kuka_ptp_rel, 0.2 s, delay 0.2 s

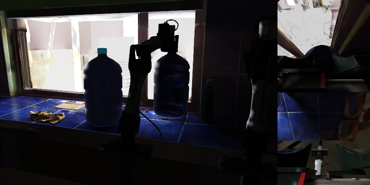R joints -11 85 111 -87 -5 -10, 275 -294 327, 49 -1 -87, 0 -100 1, 87. L joints -9 112 125 -16 0 0, 581 161 437, 99 -15 -6, -15 -99 1, 57. Camera -852 -73 475, 93 30 -22, 31 -95 0

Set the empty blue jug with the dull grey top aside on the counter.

L: PTP_REL {A1 0.01, A2 0.14, A3 0.26, A4 -0.15, A5 0.01, A6 0.00}
L: GRIP(16.5)
